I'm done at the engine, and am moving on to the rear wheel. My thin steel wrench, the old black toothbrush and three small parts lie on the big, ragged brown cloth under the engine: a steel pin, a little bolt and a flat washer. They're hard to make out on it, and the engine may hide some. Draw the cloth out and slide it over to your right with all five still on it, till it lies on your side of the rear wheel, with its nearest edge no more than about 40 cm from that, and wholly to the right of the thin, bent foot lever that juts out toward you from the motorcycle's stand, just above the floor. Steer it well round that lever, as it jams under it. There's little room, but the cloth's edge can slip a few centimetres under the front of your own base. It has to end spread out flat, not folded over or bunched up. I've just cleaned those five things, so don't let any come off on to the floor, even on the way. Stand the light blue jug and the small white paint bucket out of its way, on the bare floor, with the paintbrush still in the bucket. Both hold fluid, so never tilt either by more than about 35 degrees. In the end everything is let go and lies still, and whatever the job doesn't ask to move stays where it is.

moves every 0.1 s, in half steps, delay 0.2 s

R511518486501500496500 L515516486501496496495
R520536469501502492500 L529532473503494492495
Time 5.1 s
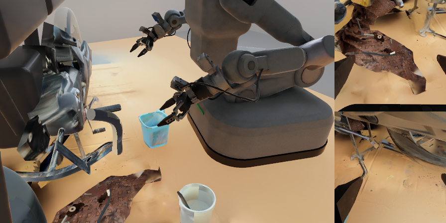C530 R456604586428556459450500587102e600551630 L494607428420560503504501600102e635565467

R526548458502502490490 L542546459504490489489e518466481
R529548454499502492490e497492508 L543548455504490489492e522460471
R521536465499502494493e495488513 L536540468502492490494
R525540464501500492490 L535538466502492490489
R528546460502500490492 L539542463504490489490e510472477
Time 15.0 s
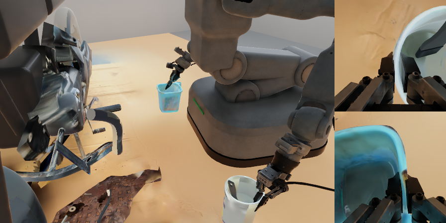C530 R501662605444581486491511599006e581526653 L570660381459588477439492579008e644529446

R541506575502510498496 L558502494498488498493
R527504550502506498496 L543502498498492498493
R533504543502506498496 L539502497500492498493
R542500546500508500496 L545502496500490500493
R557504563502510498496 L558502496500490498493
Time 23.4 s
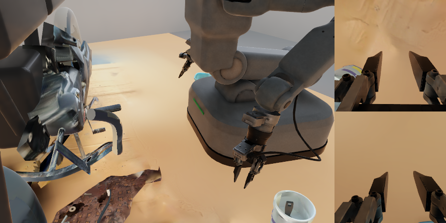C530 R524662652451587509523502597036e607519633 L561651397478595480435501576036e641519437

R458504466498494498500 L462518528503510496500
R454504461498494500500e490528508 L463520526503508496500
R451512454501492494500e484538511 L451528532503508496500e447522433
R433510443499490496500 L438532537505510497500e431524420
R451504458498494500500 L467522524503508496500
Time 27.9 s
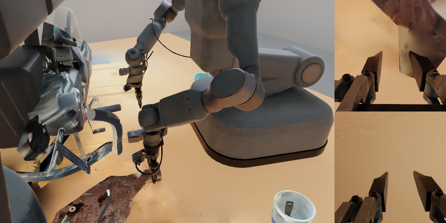C530 R464681584507600501484500599036e505558646 L489694447500600500479500598036e554571406

hold
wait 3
L502504502
L502510502
L501512504502498498500e478490496
L501512504e472488495
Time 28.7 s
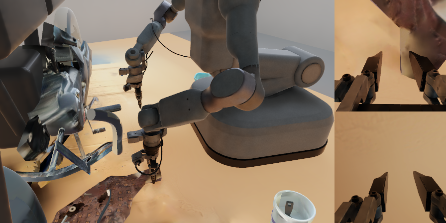C530 R463681584507600500484501599036e505558646 L489695447500600499479500598036e554571406

L496510497498498500500
L500512500
L501512504
L504512501e478488496
L504512501e473484493
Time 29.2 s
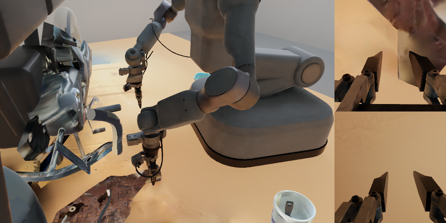C530 R463681584507600500484501599036e505558646 L488697447500600500476500597036e550570406

L500500500
hold
hold
hold
L502500500500500500464
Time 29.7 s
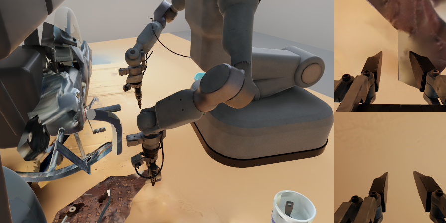C530 R463681584507600500484501599036e505558646 L488698447500600500477500597036e547568405

L502500500500500500464
L503500496498500500475
L501502504500500500488
L501502504500500500488
L501500504502502500488
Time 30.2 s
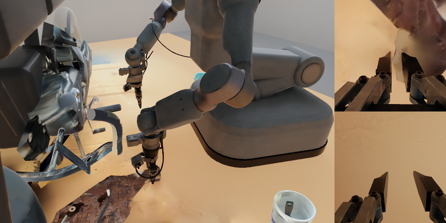C530 R463681584507600500484501599036e505558646 L488698447500600500476500597013e547568404

L501498504
L502494500
L502494500
hold
hold
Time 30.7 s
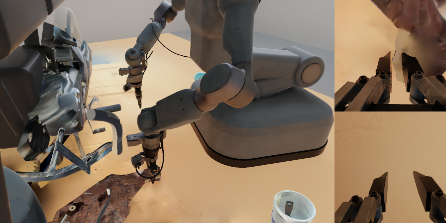C530 R463681584507600500484501599036e505558646 L488697447500600501477499597013e547568404

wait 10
L502500500
L506500503
L513500506500498500490
L519502510e495490495
L528502515500496500490e497490493
L534502516
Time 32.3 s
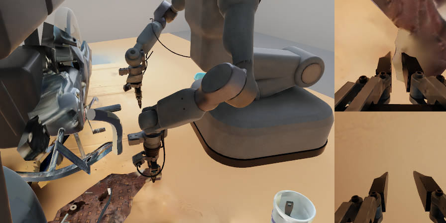C530 R463681584507600500484501599036e505558646 L490697448500600501476499597013e548567404

L543502522500496498490
L550504526
L551502532500496498490
L553502534500494498490
L548502539500494498490
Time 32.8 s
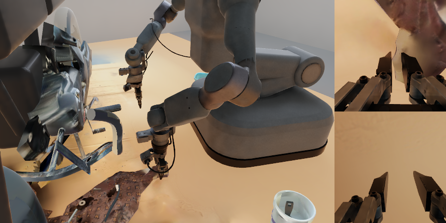C530 R463681584507600500484501599036e505558646 L498697453499600500472500596012e550566403

L546502539500494500490
L540502546502492500490
L538502548502492498490
L531502551500490498490
L527502554500490498490
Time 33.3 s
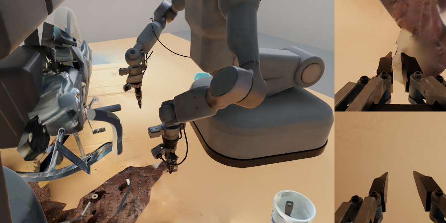C530 R463681584507600500484501599036e505558646 L507697462499600500466500594011e554569404

L522502559502490498490e514534525
L516502556502488500490e513534527
L512502557500488500490
L510500559500488500490
L505500562502488500490
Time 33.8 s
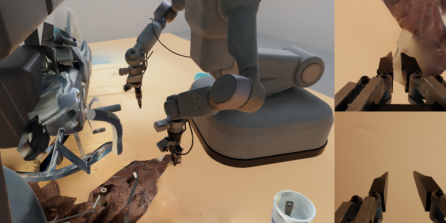C530 R463681584507600500484501599036e505558646 L512697473500600500457500590011e555575409

L506502558502488498490
L504502558500488498490
L502504553498488500490e507538542
L502504555500488500490e508536542
L504504554500486498490
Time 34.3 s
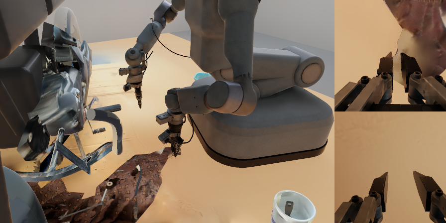C530 R463681584507600500484501599036e505558646 L512697490500600500447500585010e554583418

L499504551500486500490
L498504553500488500491
L499504549500488498491
L497504550500488500491
L495504548498488500491
